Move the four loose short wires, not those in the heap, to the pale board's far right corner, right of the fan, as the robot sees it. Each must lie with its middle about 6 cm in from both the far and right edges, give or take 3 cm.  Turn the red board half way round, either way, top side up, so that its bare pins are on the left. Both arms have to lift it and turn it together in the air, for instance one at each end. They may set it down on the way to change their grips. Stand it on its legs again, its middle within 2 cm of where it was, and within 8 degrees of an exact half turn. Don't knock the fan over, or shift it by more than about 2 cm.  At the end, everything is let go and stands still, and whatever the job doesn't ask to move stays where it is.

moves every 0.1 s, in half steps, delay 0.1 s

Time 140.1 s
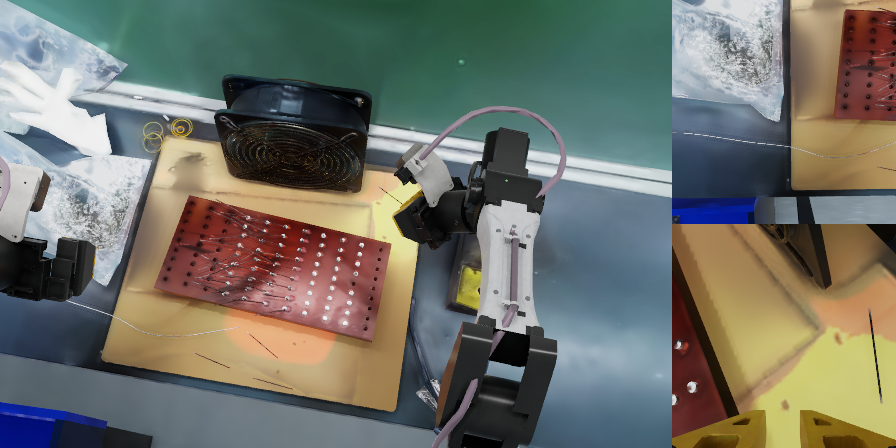C571 R524756342435573523562533571012 L418701316507589545598502481094

R473466435510502496500
R469462434510502496500
R457458438512502496506
R447462438512500498506
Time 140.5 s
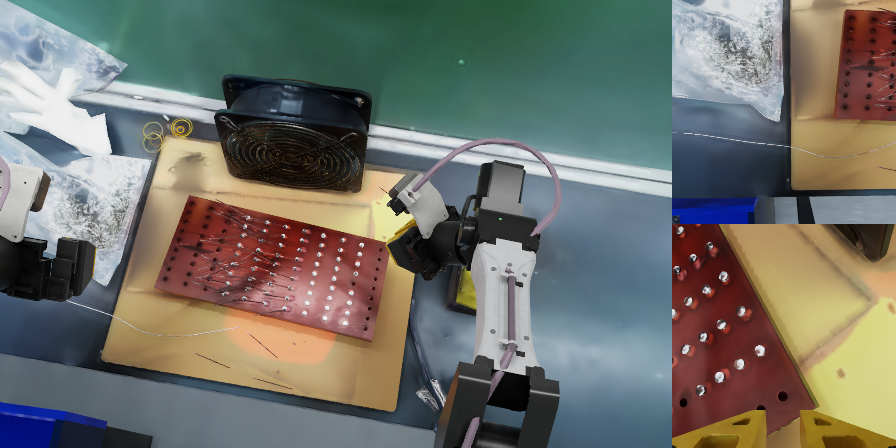C571 R521754331437573527564529571013 L418701316507589545598502481094

R442470430510502498500
R462476454506502499500
R460480454504504497500
R454484453508504497500
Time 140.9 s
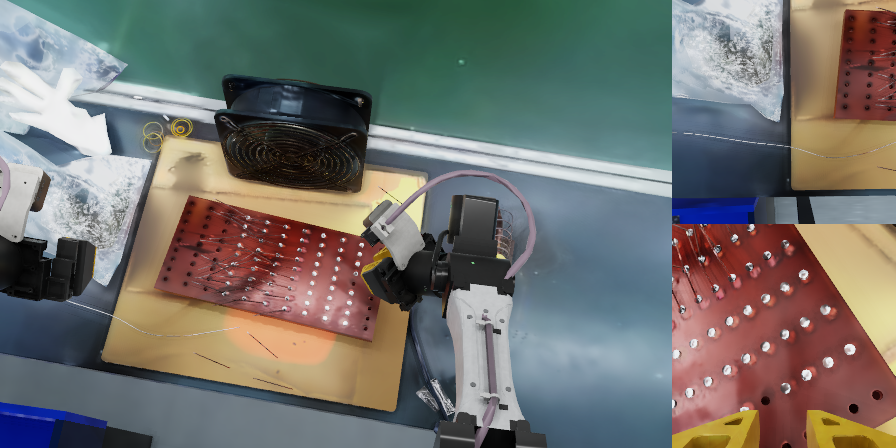C571 R513751322437572529564526573017 L418701316507589545598502481094

R439486437508502497500
R458480456506502497500
R459486460504504497500
R452492457506504497500
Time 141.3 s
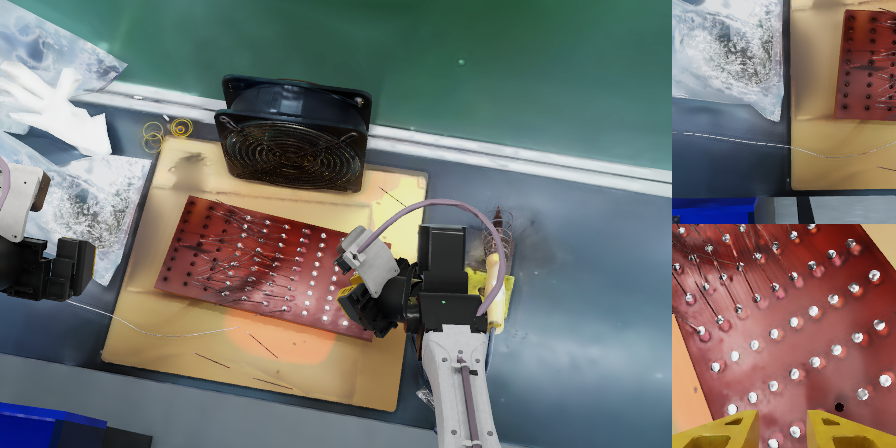C571 R505751314438572531564522574017 L418701316507589545598502481094

R438494443508504497500
R459490460506504497500
R460494464506506497500
R451500463508506497500
